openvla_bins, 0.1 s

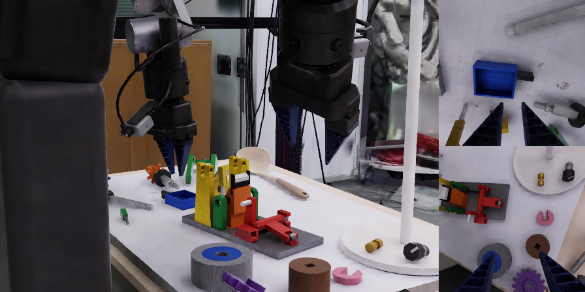R 124 3 862, 9 72 69, 76 40 -51, 55. L -88 51 1301, 5 97 25, -74 -13 66, 23. Camera 385, 0 -98 -21

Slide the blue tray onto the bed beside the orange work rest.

128 128 128 128 128 128 137 128 129 128 128 128 128 60
